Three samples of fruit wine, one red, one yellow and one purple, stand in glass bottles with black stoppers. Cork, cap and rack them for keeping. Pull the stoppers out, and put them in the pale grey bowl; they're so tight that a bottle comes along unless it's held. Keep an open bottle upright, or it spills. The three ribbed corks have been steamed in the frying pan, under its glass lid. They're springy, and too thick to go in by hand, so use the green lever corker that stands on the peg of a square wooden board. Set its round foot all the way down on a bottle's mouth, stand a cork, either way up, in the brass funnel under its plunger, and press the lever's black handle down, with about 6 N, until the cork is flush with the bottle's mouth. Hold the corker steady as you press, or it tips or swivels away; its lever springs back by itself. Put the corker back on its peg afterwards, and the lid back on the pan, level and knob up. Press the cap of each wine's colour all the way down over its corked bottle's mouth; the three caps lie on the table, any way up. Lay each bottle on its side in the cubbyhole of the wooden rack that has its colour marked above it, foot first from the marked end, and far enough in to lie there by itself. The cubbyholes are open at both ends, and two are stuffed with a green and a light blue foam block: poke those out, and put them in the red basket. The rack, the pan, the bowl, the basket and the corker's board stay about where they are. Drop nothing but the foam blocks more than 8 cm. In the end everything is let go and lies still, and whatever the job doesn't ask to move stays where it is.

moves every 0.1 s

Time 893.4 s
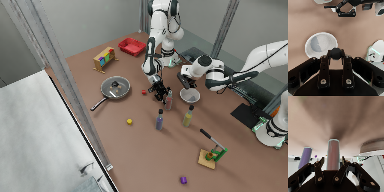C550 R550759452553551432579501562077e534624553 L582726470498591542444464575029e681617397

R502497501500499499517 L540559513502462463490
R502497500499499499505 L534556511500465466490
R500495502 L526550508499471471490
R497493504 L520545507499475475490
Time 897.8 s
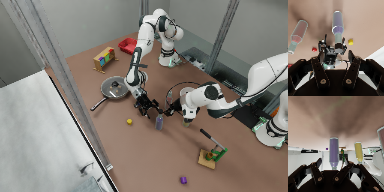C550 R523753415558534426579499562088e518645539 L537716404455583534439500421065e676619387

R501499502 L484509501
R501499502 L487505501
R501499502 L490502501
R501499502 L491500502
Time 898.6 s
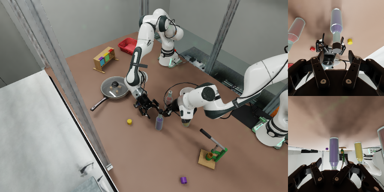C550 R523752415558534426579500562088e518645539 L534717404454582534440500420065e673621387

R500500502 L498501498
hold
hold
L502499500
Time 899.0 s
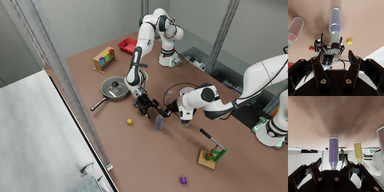C550 R523752415558534426579500562088e518644539 L533718404454582534440500420065e672621386

L502499501
L502499501
L502499500
L502499500
L502499500
L502499500
L502499500
L502499500
L502499500
L502499500
L502499500
L502499500
L502499500
R503501497 L500502501
R505502493 L499505502
R512506485 L495513505
R517510478 L491520509
R520513472 L487525511
R520516468 L483528511
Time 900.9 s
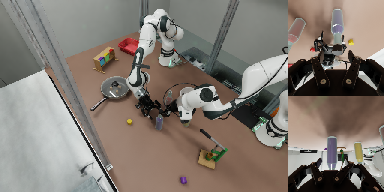C550 R528753412558535427578500562088e520645538 L533721406455582535440501420065e671622386

R514515471 L481524509
R509514475 L481520507
R502511481 L484513504
R498508485 L486509502
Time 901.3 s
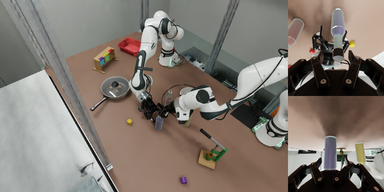C550 R532755408559535427578500563088e521648535 L531725408456583535440501420065e668624387

R497507488 L488506501
R497506489 L489505501
R498505491 L490505501
R499504493 L490506501
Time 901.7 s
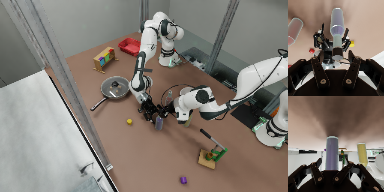C550 R531757406558535426578501562088e521650534 L530725407455582535440501420065e667625387

R499502496500500499460 L491506502500499502460
R499500499500500499460 L493505502500499501460
R499499501501500500460 L496503502500500501460
R500498502501499500460 L498500501500500500460
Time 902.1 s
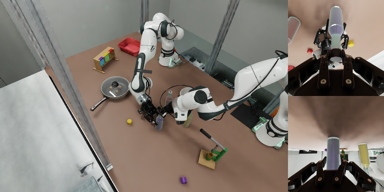C550 R531757405558534426579500562053e520652533 L528727408454582534441500420031e665626387

R500498503501499500460 L500498500500500500470
R501498503500499500460 L502498500500500500470
R501498503500499500460 L502498500500500500470
R501498503500499500460 L502498500
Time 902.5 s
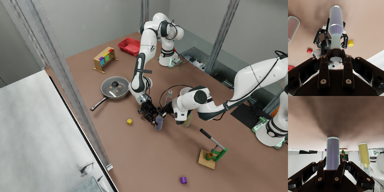C550 R531757405558534426579500561051e520652533 L528727408454582534441500419030e665626387

R501498503 L502498500
R501498503 L502498500
R501498503 L502498500
R501498503 L502499500
R501498502 L502499499
R501498502 L502499499
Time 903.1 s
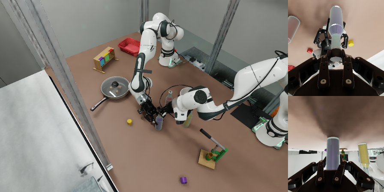C550 R531757405558534426579500562051e520652533 L528727408454582534441500420030e665626387

R501498502 L502499499
R502498502 L502499499
R501498502 L502499499
R502498502 L502499499
R502499502 L502497499
R502501502 L503495499
R502504501 L503488499
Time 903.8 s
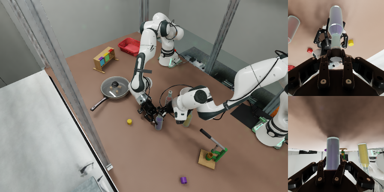C550 R531757405558534426579500562051e520652533 L528726408454582534440500420030e665626387

R502508501 L502481498
R501512501 L502474498
R500517501 L501468498
R498520501 L500461498
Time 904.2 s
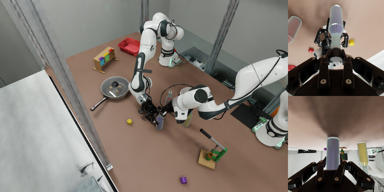C550 R532756405560532426578500563051e520651533 L529724408455582535440500420030e667625388

R497523502 L499454498
R495525502502501502490 L498446498
R495524501502501502490 L499444498
R496522500 L499454498
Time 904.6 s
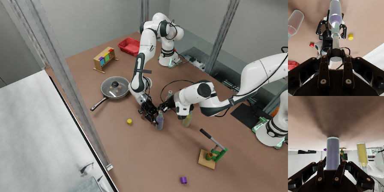C550 R532757406560533427578499563051e520652533 L528711409453581535440500420030e671622388

R497518498 L499466498
R496518498 L501486497
R496518498 L500499497498499497490
R497518498 L499506497498499497490
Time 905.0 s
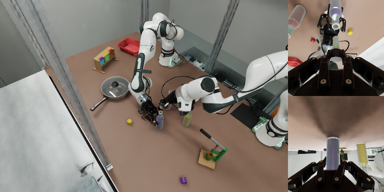C550 R532757406560533427578499563051e520652533 L529703409452580536440500420030e674620388

R497518498 L499507497498499497490
R497518498 L498506497498499497490
R497518498 L498506497498499497490
R497518498 L497505497
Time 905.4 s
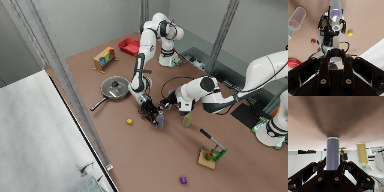C550 R532757406560533427578499563051e520652533 L529704408454582535440500420030e674620388

R497518498 L496504498
R497518498 L495503499
R497518498 L496502500
R497518498 L497501500
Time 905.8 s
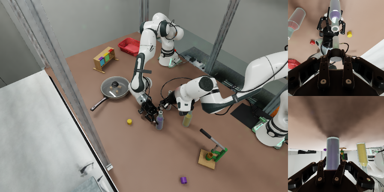C550 R532757406560533427578499563051e520652533 L528705408454582534440500420030e673621388

R496518498
R497518498
R497518498
R497518498
R497518498
R497518498
R496516498 L503498501498501500490
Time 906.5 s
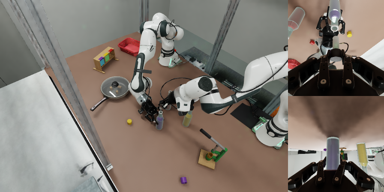C550 R532757406560533427578499563051e520652533 L528705408454582534440500420030e673621388

R497514498 L504497503497502501490
R497509498 L513496511490507501490
R497504498 L522495520484511501490
R497502498 L540500537476517501490
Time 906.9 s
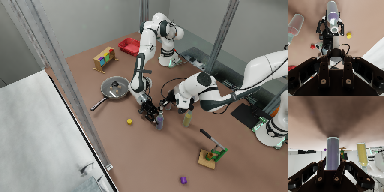C550 R532757406560533427578499563051e520652533 L529706411456586527434490425030e674620389

R497500498 L556506549471521501490
R497500498 L573519559468525499490
R497500498 L582528564467526498490
R497500498 L586536565468527497490
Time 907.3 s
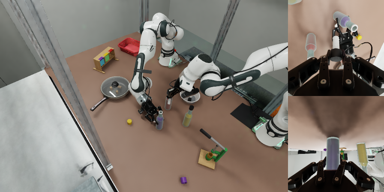C550 R532757406560533427578499563051e520652533 L546712429463593506418470451030e680617396

R497500498 L587542563469527495490
R497500498501501503537 L585544561470527493490
R497500498500501502537 L583545561471527491490
R499500499500500501537 L580545562472527489490
